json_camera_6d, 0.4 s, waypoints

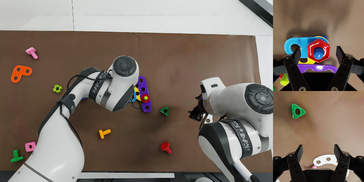R 272 70 632, -2 16 99, 51 -85 14, 74. L -43 -17 726, -3 16 99, -25 -96 15, 74. Camera 760, 2 -15 -99
{"right": {"position": [0.272, 0.070, 0.632], "rotation": [-0.863, -0.502, 0.063, 0.505, -0.851, 0.144], "gripper": 0.074}, "left": {"position": [-0.043, -0.017, 0.726], "rotation": [-0.967, 0.244, -0.071, -0.252, -0.956, 0.151], "gripper": 0.074}}

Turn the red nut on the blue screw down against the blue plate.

{"right": {"position": [0.272, 0.070, 0.632], "rotation": [-0.863, -0.501, 0.064, 0.505, -0.851, 0.144], "gripper": 0.074}, "left": {"position": [-0.044, -0.018, 0.726], "rotation": [-0.968, 0.243, -0.068, -0.250, -0.957, 0.148], "gripper": 0.034}}
